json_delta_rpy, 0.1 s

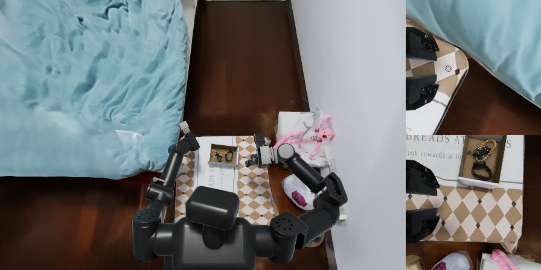R 395 -235 176, 13 5 -99, 7 -100 -4, 23. L 568 151 60, 34 18 -92, 49 -87 1, 25. Camera 5 27 1445, 41 2 -91, 2 -100 -1

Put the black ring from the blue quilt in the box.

{"right": {"grip": 0.29}, "left": {"position": {"x": 1.3, "y": 1.6, "z": -2.1}, "rotation": {"roll": -0.2, "pitch": 0.5, "yaw": 0.4}, "grip": 0.30}}
